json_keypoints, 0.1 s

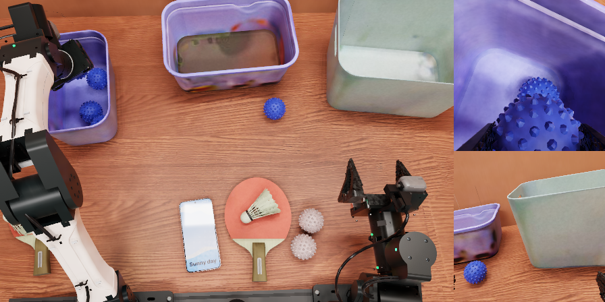R 242 -258 183, 100 0 -3, -1 -99 -16, 93. L 523 364 121, 49 1 -87, 43 -88 23, 53. Camera 20 34 893, 35 -1 -94, -3 -100 0
{"right": {"points": [122.0, -257.0, 186.5, 242.4, -201.9, 191.8, 241.4, -313.2, 174.0]}, "left": {"points": [464.1, 362.6, 226.1, 538.1, 332.0, 129.6, 507.1, 395.9, 113.1]}}

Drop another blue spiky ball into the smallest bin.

{"right": {"points": [122.0, -257.0, 186.4, 242.4, -201.9, 191.9, 241.4, -313.2, 174.1]}, "left": {"points": [467.3, 365.0, 221.4, 539.2, 340.9, 122.7, 508.9, 397.9, 108.8]}}
